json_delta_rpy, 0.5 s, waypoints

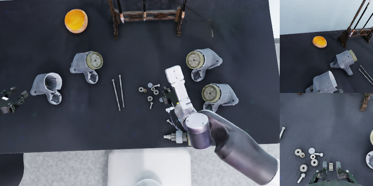R 445 -59 67, 59 24 -77, 38 -92 1, 22. L 392 433 180, 71 -37 -61, -29 -93 23, 41. Camera 294 10 868, 16 5 -99, 4 -100 -4

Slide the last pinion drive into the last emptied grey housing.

{"right": {"position": {"x": -0.1, "y": -0.8, "z": -0.3}, "rotation": {"roll": 0.0, "pitch": 0.1, "yaw": 0.0}, "grip": 0.32}, "left": {"position": {"x": -22.0, "y": 21.9, "z": -87.4}, "rotation": {"roll": -24.0, "pitch": -2.6, "yaw": 20.2}}}
